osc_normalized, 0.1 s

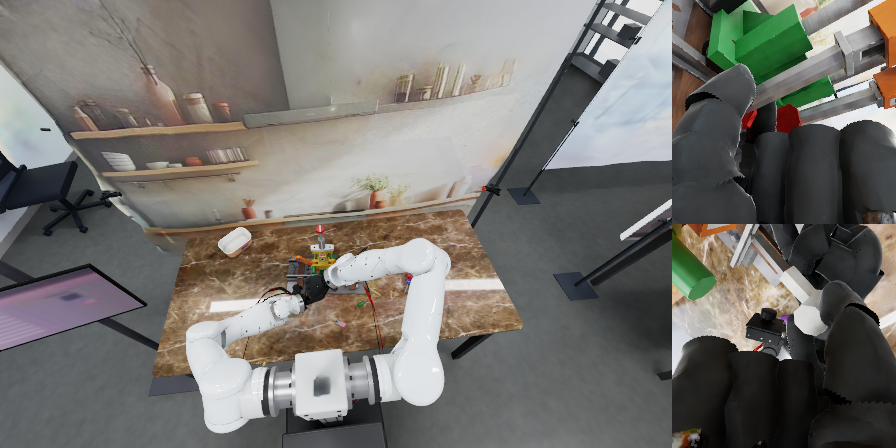R 397 22 172, 0 -2 -100, -11 -99 2, 18, tips 13 -127 205, 18 -156 187, -24 -127 100, -12 -128 91, 9 -120 81. L 489 14 77, 95 -10 -31, -10 -100 2, 10, tips -15 134 199, -9 145 188, -28 125 101, -16 123 93, 2 118 87. Camera -116 -40 1262, 62 -4 -79, -9 -100 -2

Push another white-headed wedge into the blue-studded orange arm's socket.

[0.000, 0.000, 0.000, 0.000, 0.000, 0.000, 1.00, 0.000, 0.000, 0.000, 0.000, 0.000, 0.000, 0.000, 0.000, 0.000, 0.000, 0.000, 0.000, 0.000, 0.000, 0.000, -0.001, -0.002, 0.006, 0.000, 0.000, 0.000, 1.00, 0.000, 0.000, 0.000, 0.000, 0.000, 0.000, 0.000, 0.000, 0.000, 0.000, 0.000, 0.000, 0.000, 0.000, 0.000]
